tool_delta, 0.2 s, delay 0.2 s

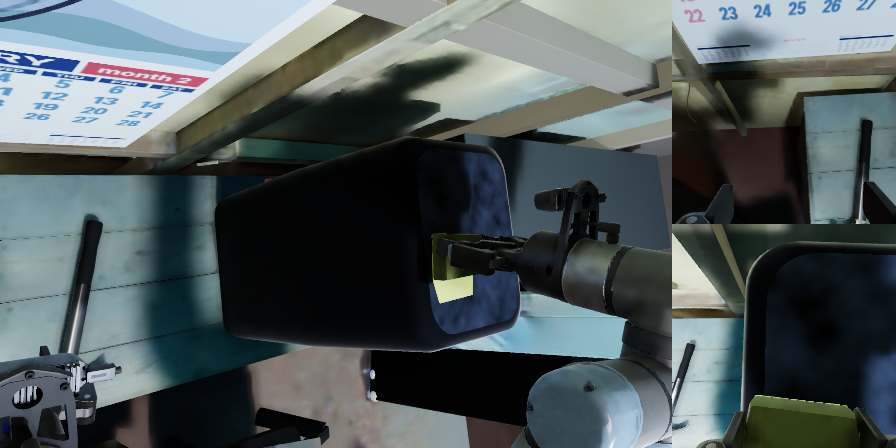R 587 443 91, 0 96 27, 99 -5 16, 74. L 79 617 -47, -5 88 48, 99 0 11, 88. Camera 1044, 63 76 16, 77 -64 0

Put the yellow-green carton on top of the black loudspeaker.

R477536504500500500460
